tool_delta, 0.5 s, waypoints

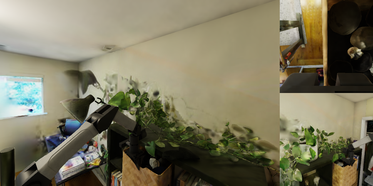R 18 499 649, 4 100 3, 70 -5 71, 4. Camera 417, 0 6 100, 100 -4 0

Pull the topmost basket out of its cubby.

R501503495497501499496
